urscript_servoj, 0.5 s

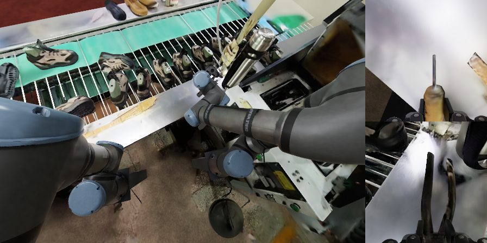R joints -57 -96 -137 -30 56 77, 500 -322 88, 40 -42 -82, -73 -69 0, 31. L joints -18 -78 -135 -72 91 2, 203 520 97, -10 -25 -96, 94 -34 -1, 26. Camera 65 -7 757, 30 -16 -94, -19 -98 10
servoj([-1.0018, -1.6724, -2.3824, -0.5285, 0.9690, 1.3435]) # right
rq_move(166) # right
servoj([-0.3123, -1.3609, -2.3561, -1.2632, 1.5892, 0.0330]) # left
rq_move(179) # left

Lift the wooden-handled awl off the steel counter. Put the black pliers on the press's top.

servoj([-1.0587, -1.0171, -2.5189, -0.7611, 1.1082, 0.7899]) # right
rq_move(253) # right
servoj([-0.6168, -1.2264, -2.1874, -1.5546, 1.4968, -0.2875]) # left
rq_move(254) # left
